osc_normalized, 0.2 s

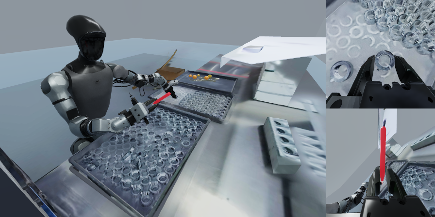R 335 61 234, 35 90 27, 66 -3 -75, 11. L 157 533 18, 53 38 -76, 60 -80 2, 41. Camera 641 -338 509, -48 71 -52, 82 57 0

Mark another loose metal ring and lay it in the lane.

[0.000, 0.000, 0.000, 0.000, 0.000, 0.000, 1.00, 0.014, -0.063, 0.178, 0.013, -0.026, -0.057, 1.00]
